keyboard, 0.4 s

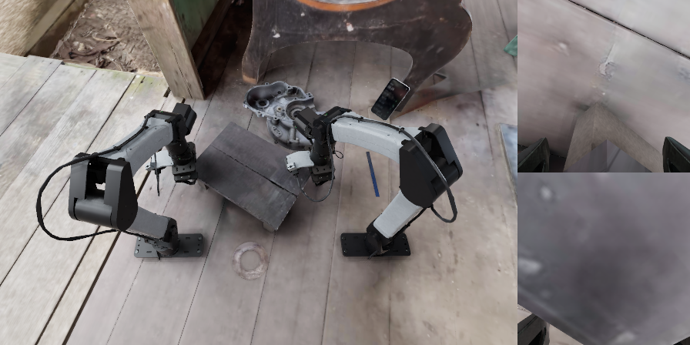R 179 776 413, 1 100 -5, -19 5 98, 75. L -219 767 414, 2 100 -1, -18 1 98, 75. Camera 850, 0 88 47, 100 0 0

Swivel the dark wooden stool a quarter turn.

R> a12 f1 s13 e4 L> d15 w17 e4 z2
